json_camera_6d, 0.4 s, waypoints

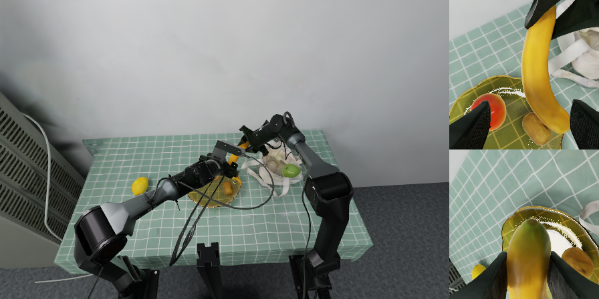R 77 -11 891, -51 32 80, 68 72 15, 30. L 3 49 800, 31 -7 95, 89 38 -26, 64. Camera 889, 0 -62 -78
{"right": {"position": [0.077, -0.011, 0.891], "rotation": [0.529, -0.621, 0.578, 0.681, 0.717, 0.148], "gripper": 0.030}, "left": {"position": [0.003, 0.049, 0.800], "rotation": [0.344, -0.922, -0.181, 0.887, 0.382, -0.260], "gripper": 0.064}}

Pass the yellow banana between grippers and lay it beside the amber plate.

{"right": {"position": [0.077, -0.012, 0.890], "rotation": [0.529, -0.622, 0.577, 0.681, 0.717, 0.150], "gripper": 0.019}, "left": {"position": [0.019, 0.051, 0.815], "rotation": [0.245, -0.954, -0.175, 0.943, 0.276, -0.184], "gripper": 0.062}}
